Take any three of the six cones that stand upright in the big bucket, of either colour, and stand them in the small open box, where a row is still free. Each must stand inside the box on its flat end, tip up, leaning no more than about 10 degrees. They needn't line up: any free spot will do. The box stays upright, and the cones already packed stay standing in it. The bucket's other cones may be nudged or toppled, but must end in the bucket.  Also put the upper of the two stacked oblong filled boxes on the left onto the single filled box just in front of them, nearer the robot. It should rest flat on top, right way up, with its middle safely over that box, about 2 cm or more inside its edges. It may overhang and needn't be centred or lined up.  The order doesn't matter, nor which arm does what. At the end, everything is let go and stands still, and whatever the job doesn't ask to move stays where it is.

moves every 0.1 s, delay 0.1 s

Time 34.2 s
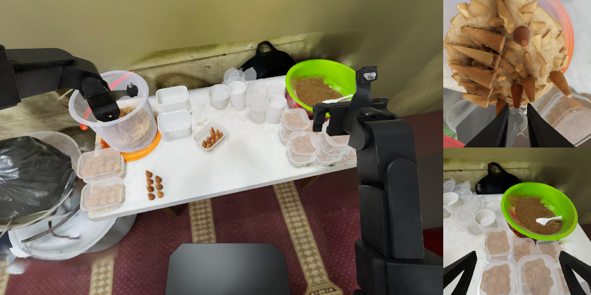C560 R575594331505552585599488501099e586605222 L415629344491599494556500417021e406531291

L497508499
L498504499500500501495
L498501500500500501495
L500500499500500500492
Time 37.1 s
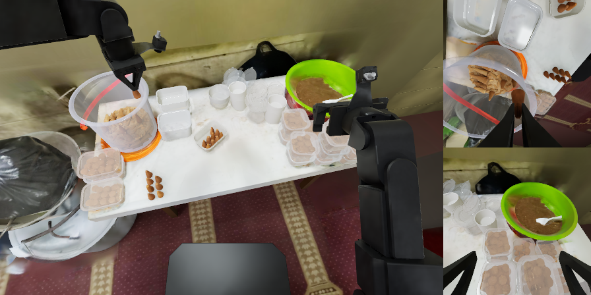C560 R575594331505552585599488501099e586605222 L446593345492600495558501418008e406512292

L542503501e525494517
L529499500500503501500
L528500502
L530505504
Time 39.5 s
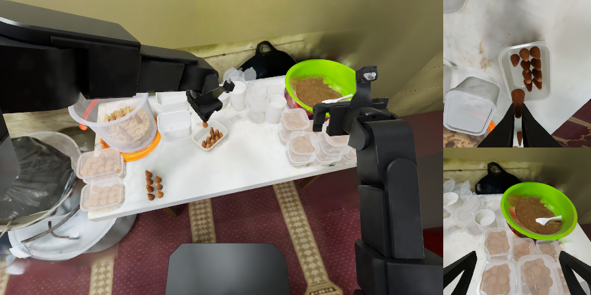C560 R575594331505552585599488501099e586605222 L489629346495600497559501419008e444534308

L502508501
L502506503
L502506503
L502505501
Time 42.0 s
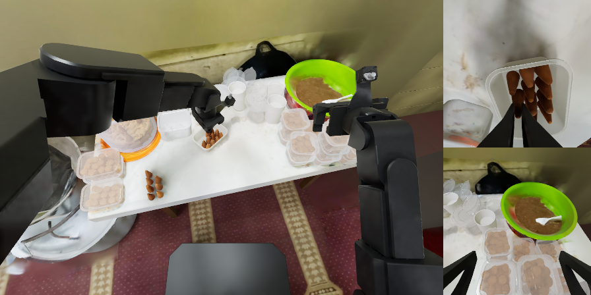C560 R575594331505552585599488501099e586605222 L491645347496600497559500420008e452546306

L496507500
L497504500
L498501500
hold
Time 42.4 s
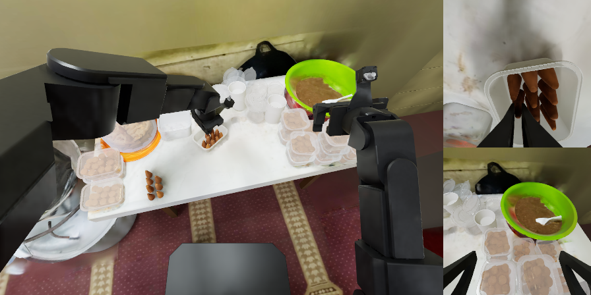C560 R575594331505552585599488501099e586605222 L490647347495600497560500420008e453547305

hold
L499501499500500501514
L499500500500500500509
hold
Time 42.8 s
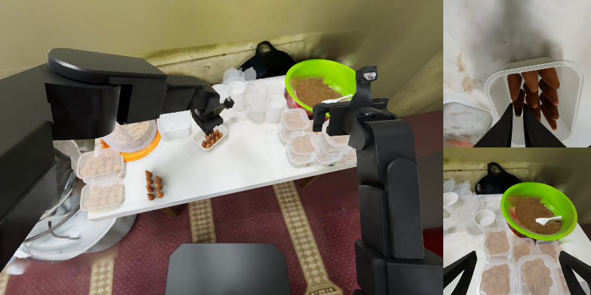C560 R575594331505552585599488501099e586605222 L490647347495600497560500420015e453547305

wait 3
L497494503
L495488506
L496479505
L497470507
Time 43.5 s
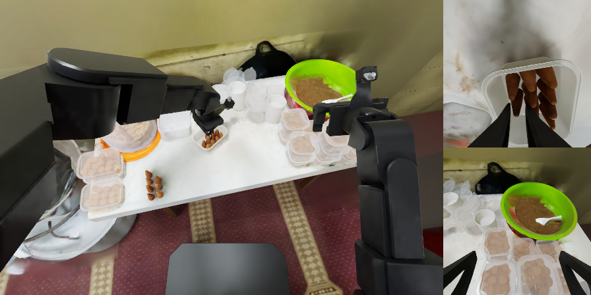C560 R575594331505552585599488501099e586605222 L491647346495600496559500419017e453546306

L495463508
L495462506
L490456502500494498500
L482449501501489498500
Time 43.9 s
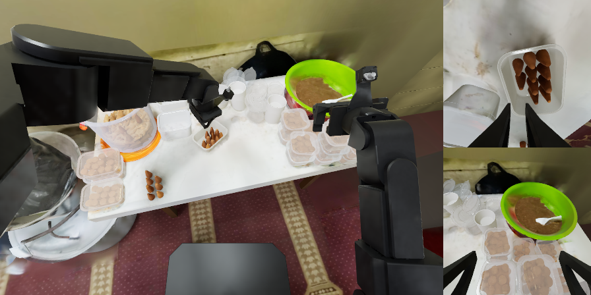C560 R575594331505552585599488501099e586605222 L488635347493600496560501420017e445539307

L474445502502488497500e448474492
L472445500502487497500e449476488
L471451498502487496500
L469451498502488497500
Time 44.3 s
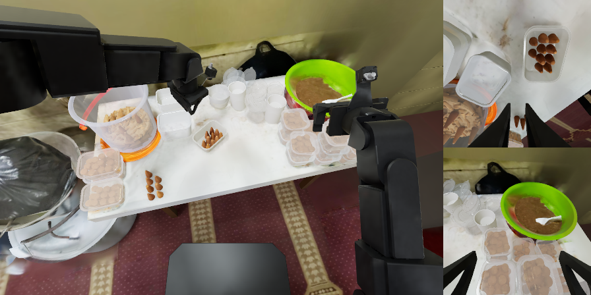C560 R575594331505552585599488501099e586605222 L477617347495600496575502434017e429530304

L467461500502488497500
L468470500502489498500
L469477497501490498500
L468480497501491498500
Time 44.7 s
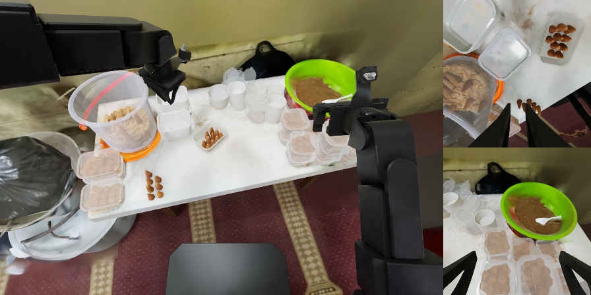C560 R575594331505552585599488501099e586605222 L464606346496600497585502447017e415523298

L464481500502490498500
L464483500502489498500
L463487499501490498500
L463489499502491498500e478488483
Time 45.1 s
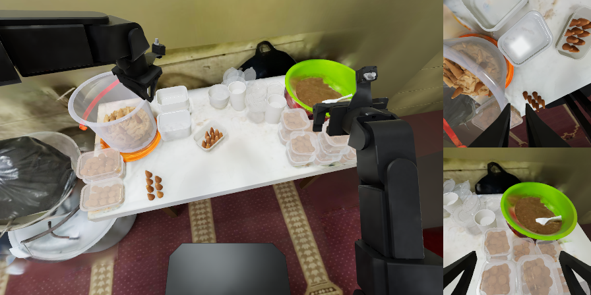C560 R575594331505552585599488501099e586605222 L450602344497600497591502459017e406520292

L463490500502490498500e479489483
L460493499501490500505
L461499498501489499505
L461501498501489499500
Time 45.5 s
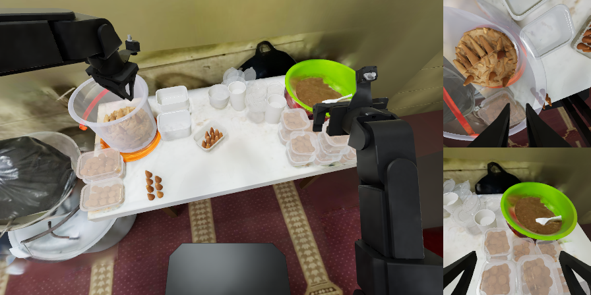C560 R575594331505552585599488501099e586605222 L437600344498600499595501469020e399518286

L462511498501490499500
L466522497500491499500
L470528494498492499500
L479530496499494499500
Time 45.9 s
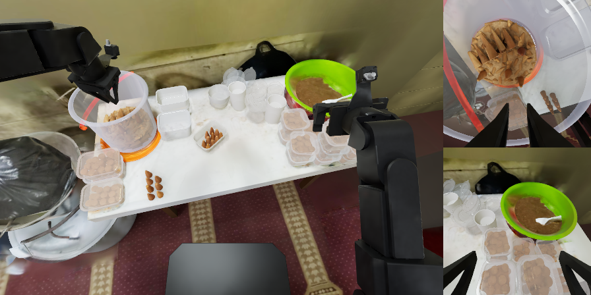C560 R575594331505552585599488501099e586605222 L426605343499600501598501479021e395520282

L485528498499496500500
L491526497498497500500
L494521499
L500514500e502512500
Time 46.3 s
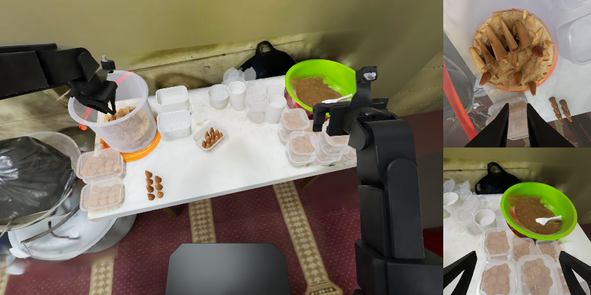C560 R575594331505552585599488501099e586605222 L420615343498600501599502483021e395525282

L501513499e501511500
L500511501
L500509502
L501508502
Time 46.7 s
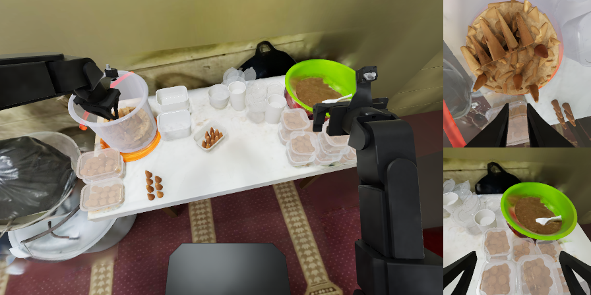C560 R575594331505552585599488501099e586605222 L420621342499600499599501483021e396528282

L501508501
L500508501
L500508501
L500506501
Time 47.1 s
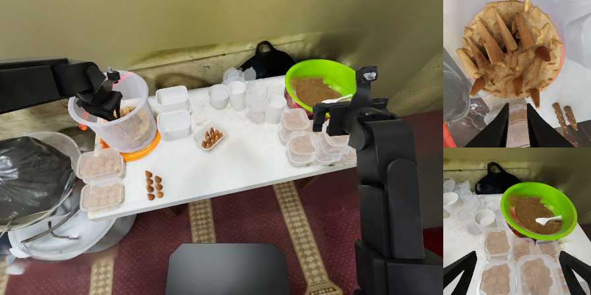C560 R575594331505552585599488501099e586605222 L420624342499600499599501483021e397530283

L501503501
L501501501
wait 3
L500507500499500500500
L500514499498500500500
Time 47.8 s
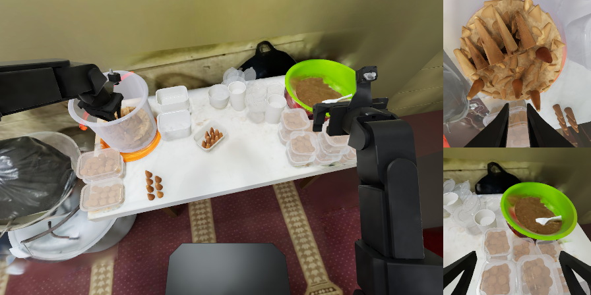C560 R575594331505552585599488501099e586605222 L420625342499600499599501484021e397531284

L499517499
L498517498498500500500
L497511499
L497507500
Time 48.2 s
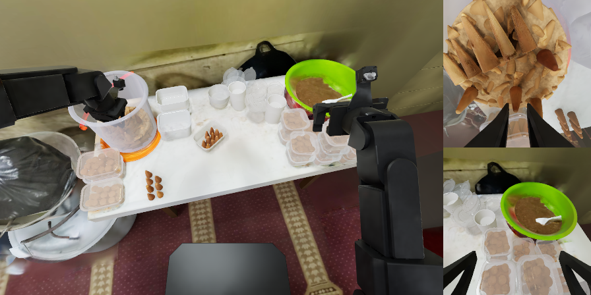C560 R575594331505552585599488501099e586605222 L420631342499600497598500483021e400534285

L499503500499499500495
L500502499499499500495
L500501499500500500492
L500501498500500500493
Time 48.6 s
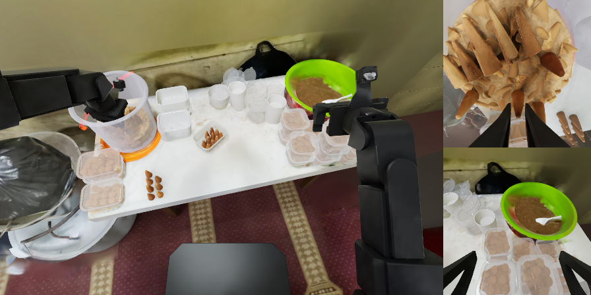C560 R575594331505552585599488501099e586605222 L420632342499600497599501483015e400535286

L500501498499500500494
L500501498499500500495
L500501499500500500495
L501501499500500500495
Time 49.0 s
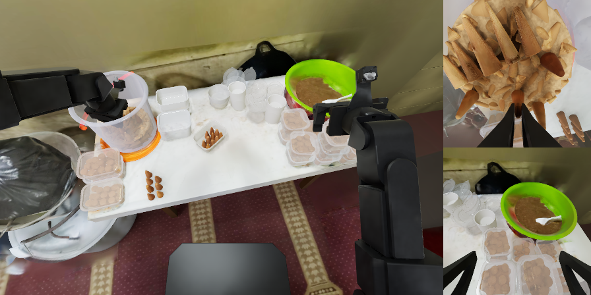C560 R575594331505552585599488501099e586605222 L420632342499600497599501483008e400535286

L500500499499500500495
L500500499500500500495
L498487503500500500506
L496474505
L497455507
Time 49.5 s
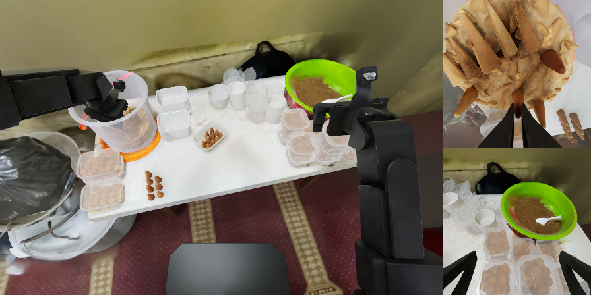C560 R575594331505552585599488501099e586605222 L420631341498600495598501483008e400534285

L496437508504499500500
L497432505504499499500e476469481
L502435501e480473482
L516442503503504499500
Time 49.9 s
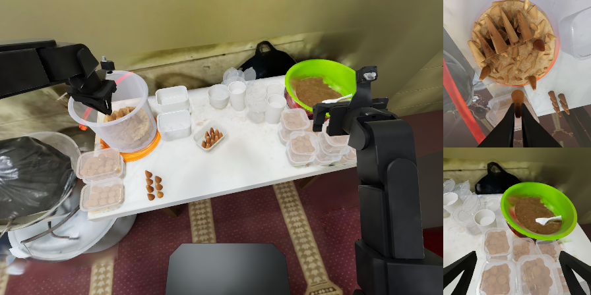C560 R575594331505552585599488501099e586605222 L420611341499600493599500484005e395525282

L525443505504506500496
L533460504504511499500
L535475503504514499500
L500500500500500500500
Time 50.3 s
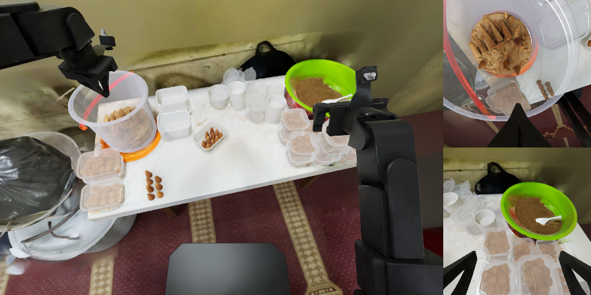C560 R575594331505552585599488501099e586605222 L428595341499600495597499476000e393518280

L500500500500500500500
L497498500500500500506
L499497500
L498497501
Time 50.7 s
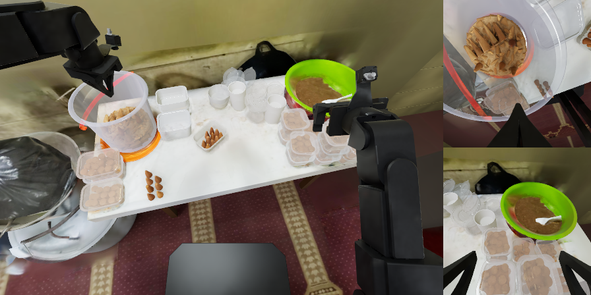C560 R575594331505552585599488501099e586605222 L431595341499600495596499474000e393518281

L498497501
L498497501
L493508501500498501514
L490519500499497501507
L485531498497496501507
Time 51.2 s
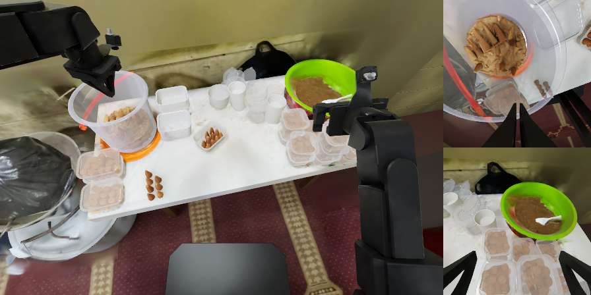C560 R575594331505552585599488501099e586605222 L430596342499600495597499474006e393519281

L482538496496495502500
L485534497496496502500
L490530498497497502508
L491527500497496501508
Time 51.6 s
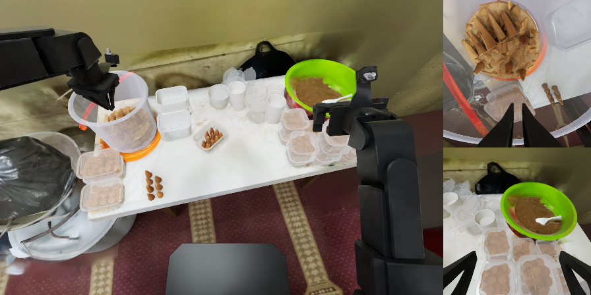C560 R575594331505552585599488501099e586605222 L424608340498600492598500479011e394524282

L491526498497497501505e509508508
L492522499498497501500e508506507
L493513499498499502500
L496511501
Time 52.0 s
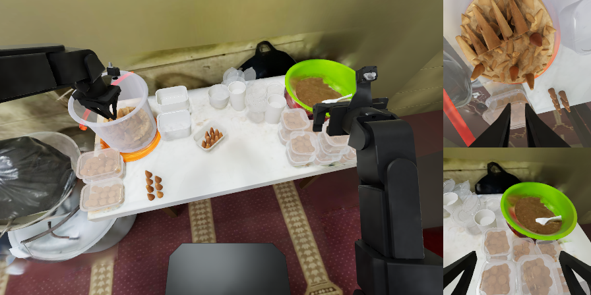C560 R575594331505552585599488501099e586605222 L420617339497599488598501482017e397527284

L498511501499499500500
L499512499
L499510499
L499509500499499500500
